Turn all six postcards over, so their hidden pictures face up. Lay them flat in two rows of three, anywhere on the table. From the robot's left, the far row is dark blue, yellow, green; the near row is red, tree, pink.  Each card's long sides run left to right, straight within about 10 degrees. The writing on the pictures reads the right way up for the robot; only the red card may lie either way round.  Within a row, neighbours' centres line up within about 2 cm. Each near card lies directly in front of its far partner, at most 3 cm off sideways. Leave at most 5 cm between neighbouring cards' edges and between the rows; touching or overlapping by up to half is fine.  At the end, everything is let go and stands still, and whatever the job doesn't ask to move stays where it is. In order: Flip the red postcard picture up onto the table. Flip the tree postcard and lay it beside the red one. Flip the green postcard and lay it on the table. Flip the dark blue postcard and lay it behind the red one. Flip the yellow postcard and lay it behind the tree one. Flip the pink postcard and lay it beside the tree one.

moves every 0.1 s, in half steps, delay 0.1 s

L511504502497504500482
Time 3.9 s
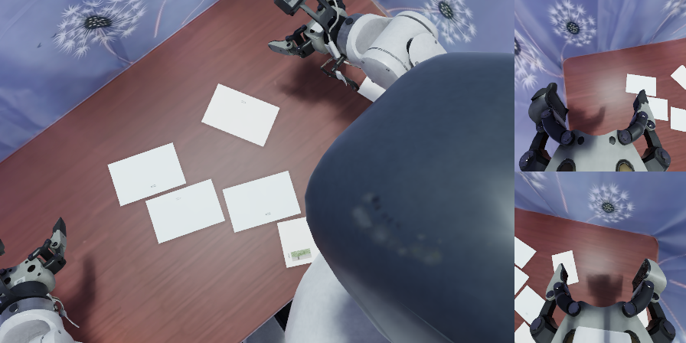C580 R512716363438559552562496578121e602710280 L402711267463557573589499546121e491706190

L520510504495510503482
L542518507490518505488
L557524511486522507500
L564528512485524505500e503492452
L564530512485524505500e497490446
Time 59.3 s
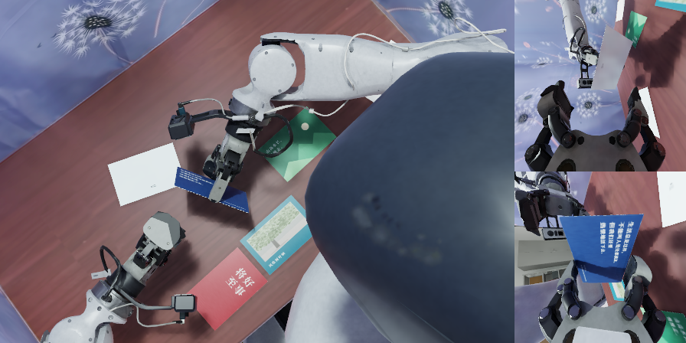C580 R477734286456546423493584554088e581691326 L465724274564508576496600493102e436661173

R480520471532476497490 L441508464496492502500
R480518471531476498490 L441508464496492502500
R480520471533476499490 L441508464495490503500
R480522474534476498490 L441508464496490504500
R481522473534474498490 L441508464496492504500
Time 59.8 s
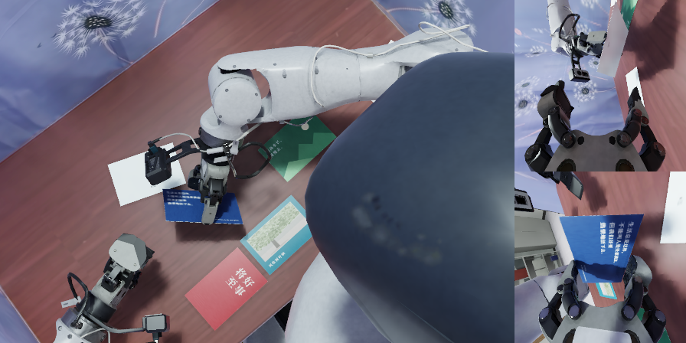C580 R471741279475571434478562575087e565687325 L449726265557513581494599488102e437658167

R481522473533476499490 L444508467495492503500e512502481
R481524473531476498490 L447508469495490503500e512504481
R483526474532476497490 L453508472496490502500
R481524476534476498490e436466476 L459508471496492502500
R484526475533476499490e437464471 L463504475495492503500
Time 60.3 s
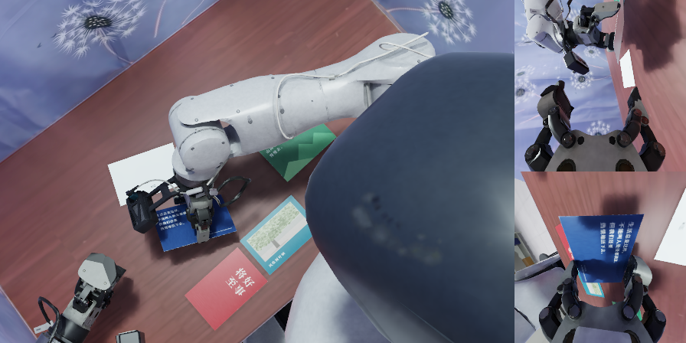C580 R467747273489588454462539584087e550681319 L436728257550517585493599485102e438657164

R483528480534474498490 L466504478495490503500
R485530481534476498490 L471504482496490502500
R484530478534476498490 L473504482496492502500
R489530482532476497490 L475504483495492503500
R489526485531476498490 L478504486495490503500
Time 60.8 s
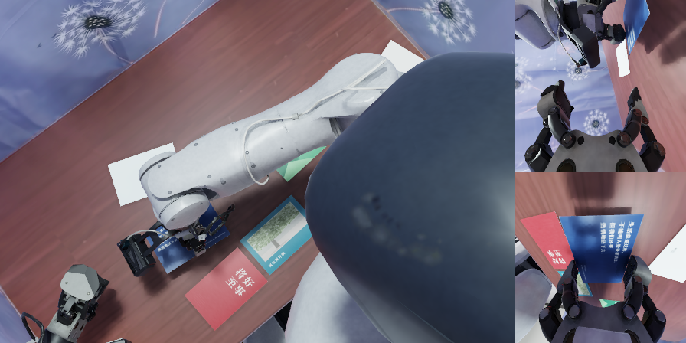C580 R463755268498598481444514582087e536675309 L428728253542521588492598481102e438655162

R494516492520486499490 L491502489496494502500e509500487
R498514493514490499490 L495504490497496500500e509502487
R499518499515488498490e481486470 L491502492499494501500
R500516494513490498490e481486473 L491502492
R496510499507496501490 L493500493497496500500
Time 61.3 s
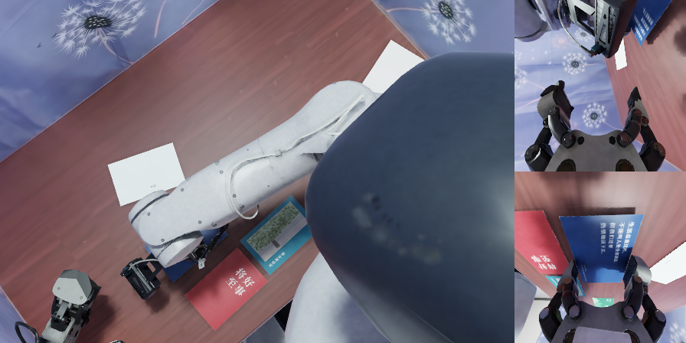C580 R462760266500600498434502575087e530673299 L425729251537524590492597478102e440653159

R497512503 L493500493496494502500
R500516503 L493500493496494502500
R501514499 L494502492
R501510499 L494504492497496500500
R500506500500500500516 L495504493
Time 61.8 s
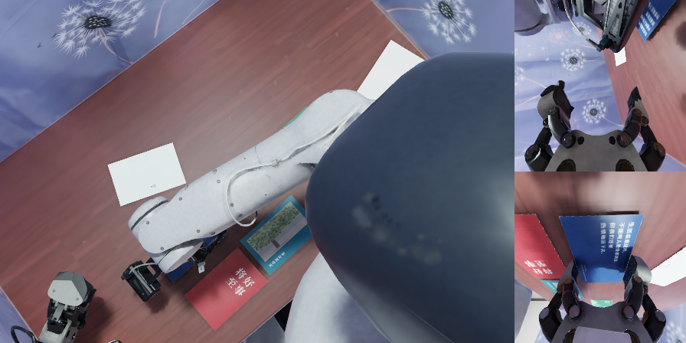C580 R461762266500600500434500575087e529672296 L423729250532526591491597476102e440652158

R501506501501500499516 L501502496
R503504500501500499512 L503502497
R503504500 L503502497
hold
hold
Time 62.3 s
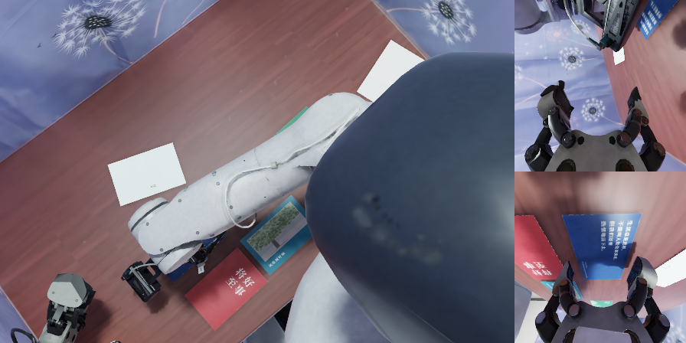C580 R461763266500600500434500575102e528673296 L423730250531527591492596475102e440651158

hold
R501502499
R500500500
R501488501
R503478503
R512460511492506501500 L504504514494498500500
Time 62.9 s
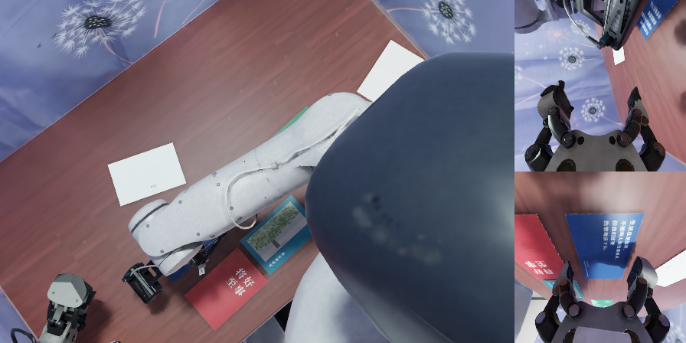C580 R462763266501600501433500574102e528673296 L423730250531527591492596475102e440651158

R524448518485510502500 L507510528489496501500
R533448532476518503500 L514510547483492501500
R540454533470522503500 L518514558476488500500
R545462540469524502500 L524512564476490500500
R546464538467524501500e578496587 L522512565477490501500
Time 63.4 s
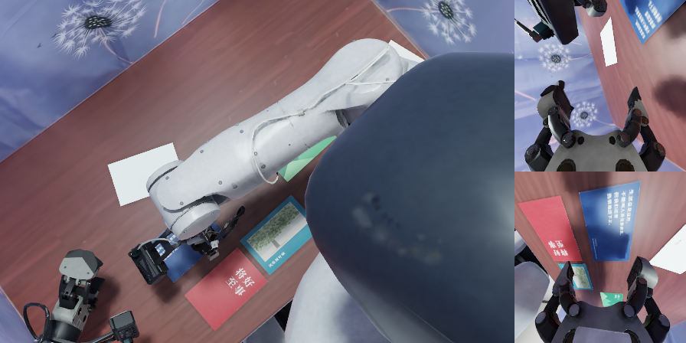C580 R470751269498598481443514581102e539672316 L426735258525543587494590457102e439650158

R549468538466526502500e584498580 L523514568477490501500
R549468541470526503500 L524514569477490499500
R552472541469526502500 L523512571479490500500
R553474536466526502500 L523512571479490500500
R555476538467526501500 L524514569477490499500
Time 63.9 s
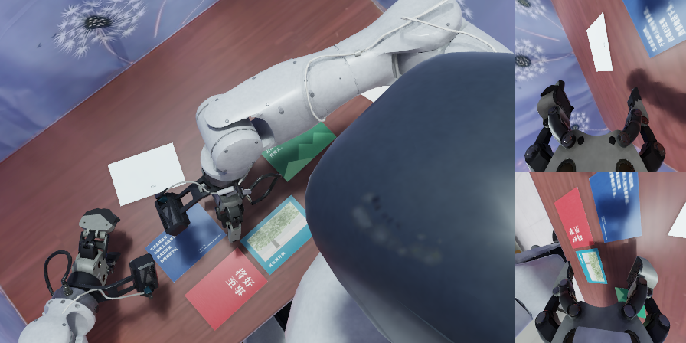C580 R482742276489588454460539583102e561673333 L431742273516564575500576436102e438654163

R555476538469526502500 L523514568477490501500
R555474535469526502500 L521514567477490501500e498552554
R556476536467524501500 L522514562477490499500e501554559
R553478534467524501500 L518514556477488499500
R550480534469526502500 L514514547476490500500
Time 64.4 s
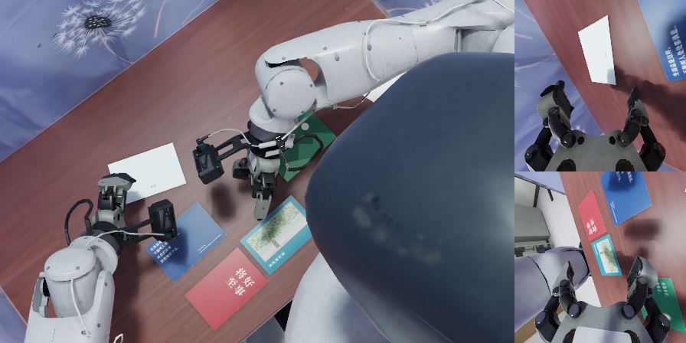C580 R495735283476570433476563574102e586675339 L436748287509581558508558419102e436665177

R546482527469526502500e591504490 L511510545477490501500
R541484526467526501500e583504485 L510510540476488500500
R537484519467526501500 L509510535476488500500
R534486519469526499500 L506508535477488499500e498504575
R529486515467524501500 L506508529477488499500e495490578
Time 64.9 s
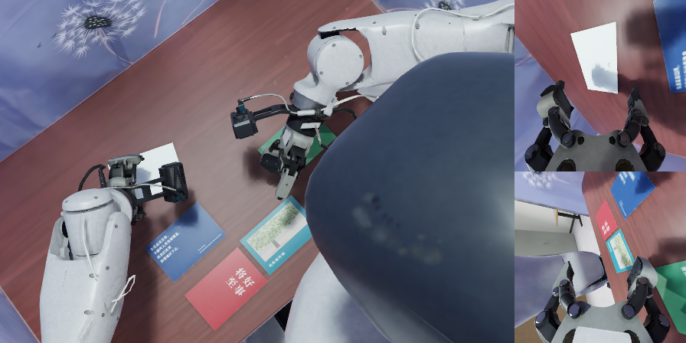C580 R505729287459548422489582556102e605675337 L439752295504593538517537409102e437673193

R525488514469524502500 L501508523475490502500
R515496510483516498500 L502504515485496502500
R513496509483514498500 L499502513485496502500
R509486505476518503500 L501508508480490501500e494464564
R513498506482514500500 L498504511485494502500
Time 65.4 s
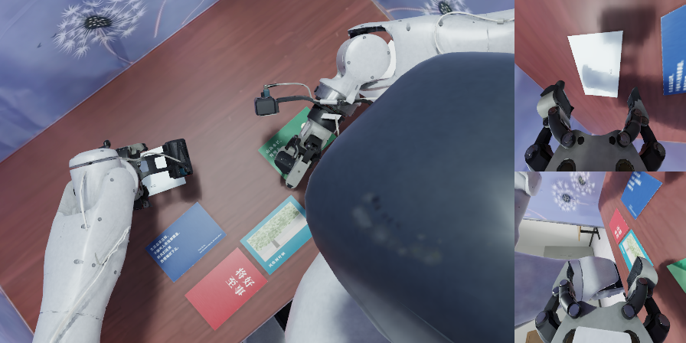C580 R509726289445528421495593536102e615675334 L440755298503598520525519405102e436669209

R510496504482514500500 L495504509483496504500
R506490505476518500500 L498506506480492501500
R507494504480516498500 L499502510485494502500
R506494502479518500500 L493504507486494504500
R504488498472522502500 L496508504483494501500e515466559
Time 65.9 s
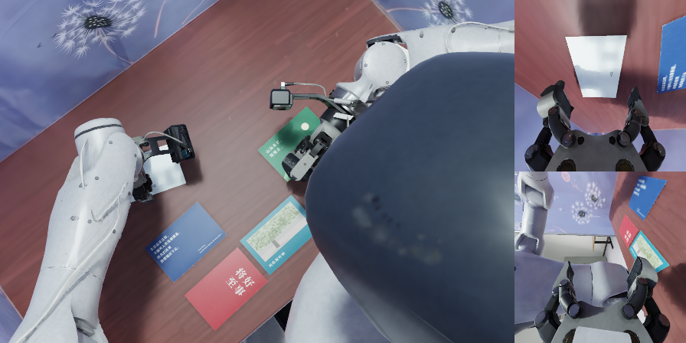C580 R511723289434513426499598518102e619675331 L440756299502600505531504405102e437662223

R505498497482514500500 L495504503490496502500e510474540
R505504497494502498500 L490496505
L496498502
R499500504
R499500504 L497498503
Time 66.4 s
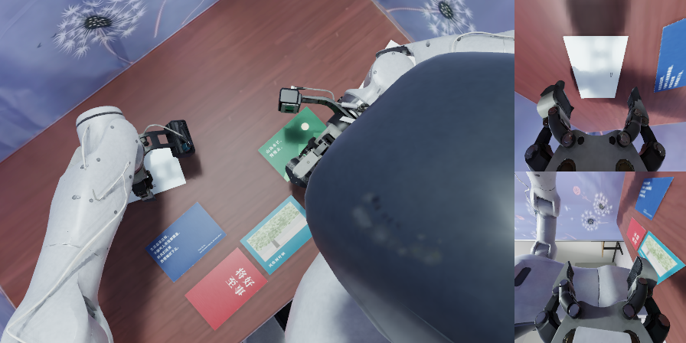C580 R512723289429505430500600508102e622675330 L440757299501600499533499406102e439659229

L497498503
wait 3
L500520506499502501500
L501538508
L507542501
L504536496e511496521
L503524497e506484521
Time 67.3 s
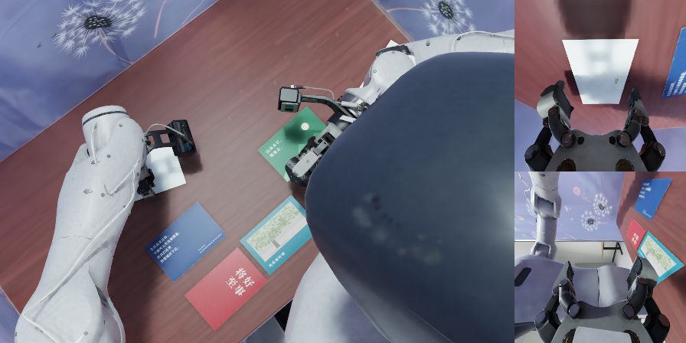C580 R512723289429505430500600508102e622675330 L440763301501600499533499406102e441661232

L494510498
L497504500
hold
L500502500501502499475
L500500500501502499475
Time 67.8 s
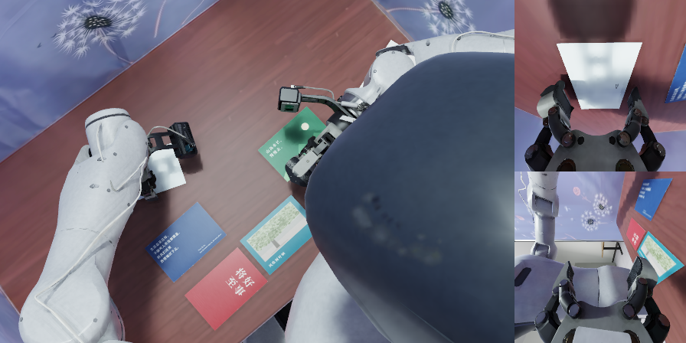C580 R512723289429505430500600508102e622675330 L440766301500600499532499405098e442659235

L500500497500500500484
L500502494499500499494
L501502496499500499494
L500502497499500499494
L501488496500500500504
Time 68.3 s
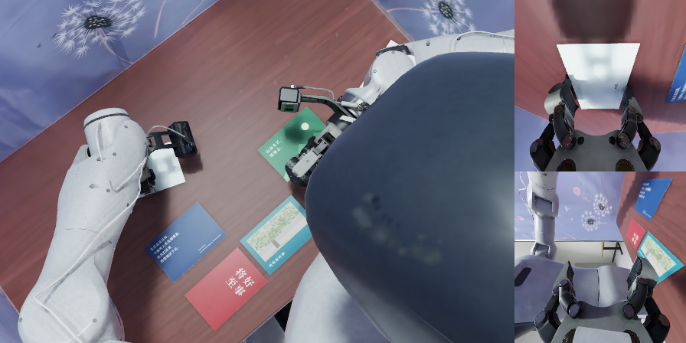C580 R512723289429505430500600508102e622675330 L440765301501600499532499405084e442659234

L503476497
L516452500507504498500e474450487
L529434504514508496500e464436474
L516454500510508498500
L524460500517510496500
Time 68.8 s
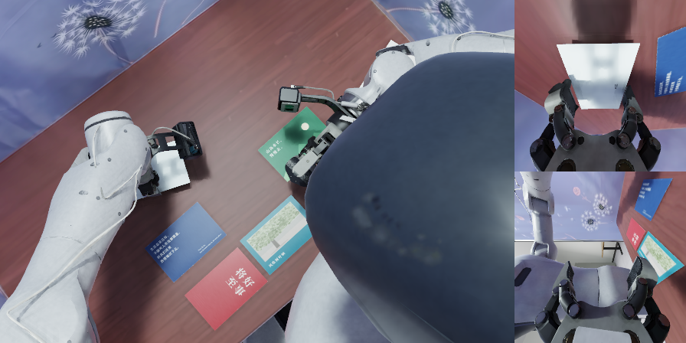C580 R512723289429505430500600508102e622675330 L444757300502600504529503404084e437651230

L542454497528514493500
L535464496519512493500e478466465
L538466496519512493500e482468469
L548458497527516494500
L538470493518512495500
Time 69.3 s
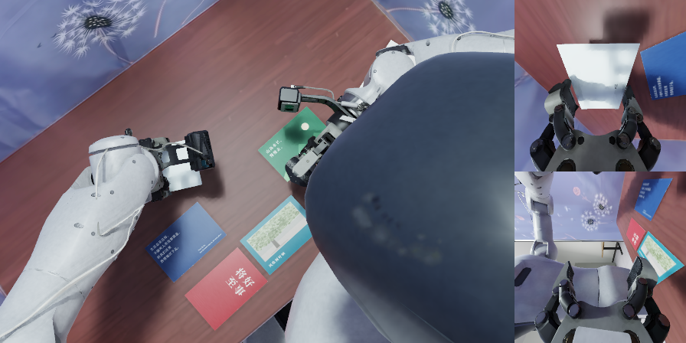C580 R512723289429505430500600508102e622675330 L453748300508597523519521404084e431645220

L537474495521512494500
L548466497531516492500
L563464489531520490500
L563468489531520490500
L563470489531518490500
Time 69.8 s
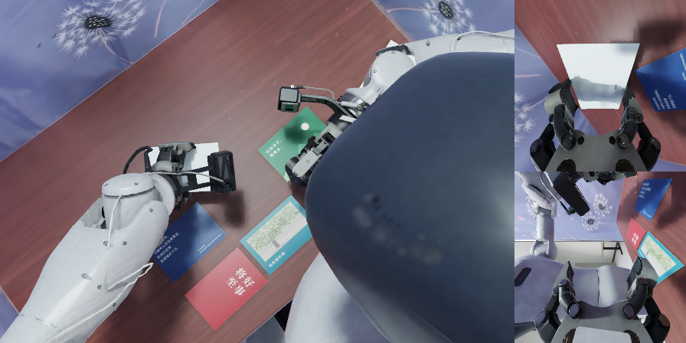C580 R511723289429505430500600508102e622675330 L465739299519588544507544410084e428643208

L563470486531518490500
L562472488531520490500
L556476488531520490500e502520459
L549480490532518491500e502522462
L543480490532518491500
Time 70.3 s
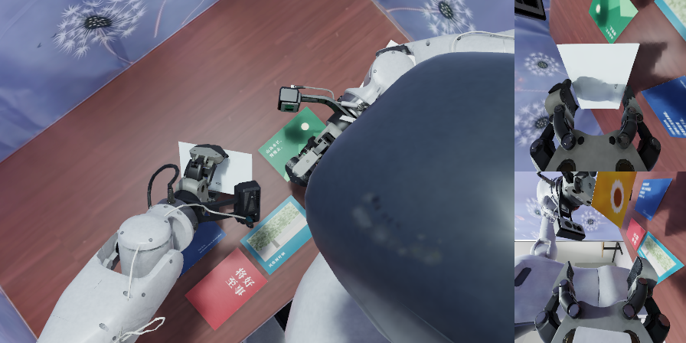C580 R512723289429505430500600508102e622675330 L480731298535569563497568427084e427646197

R500498500499502501500 L539484489531520490500
L534486492531518490500
R501498499497502500500 L525490493529518491500
R500498497496504502500 L522492493529518491500
L518494495531518492500
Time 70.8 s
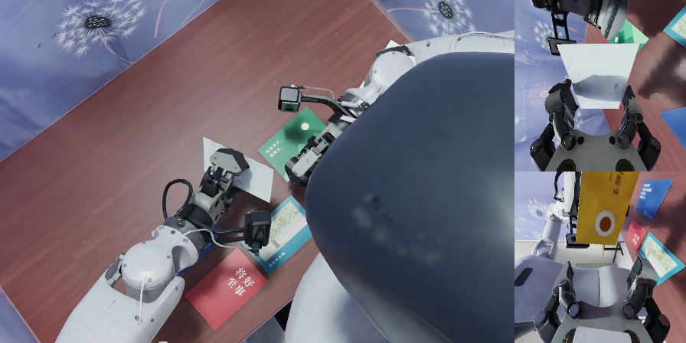C580 R511722289428504431499600507102e622675330 L490725296552544573494588452084e428650193

R501498499496502499500 L518494495528518493500
L511500496515510495500
R503500497497502500500 L510500498517510496500
R500500497496504502500 L514492499525516493500
R500498497 L508498499518512495500
